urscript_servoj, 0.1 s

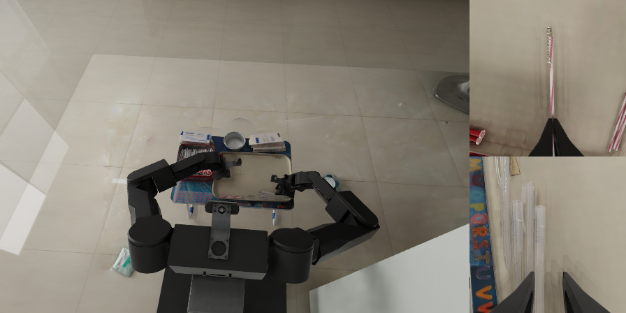R joints -43 52 65 -83 -42 51 33, 390 -229 24, 6 50 -86, 99 -12 1, 25. L joints 54 -24 -74 83 56 -20 -66, 441 22 54, 8 -33 -94, -97 -24 0, 1. Camera -180 -43 1248, 52 2 -85, 7 -100 1
servoj([-0.7538, 0.9023, 1.1274, -1.4538, -0.7397, 0.8926, 0.5790]) # right
rq_move(192) # right
servoj([0.9377, -0.4224, -1.2843, 1.4571, 0.9789, -0.3509, -1.1555]) # left
rq_move(253) # left

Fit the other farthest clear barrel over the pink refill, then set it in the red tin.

servoj([-0.7480, 0.8927, 1.1303, -1.4345, -0.7160, 0.8995, 0.5547]) # right
rq_move(188) # right
rq_move(255) # left
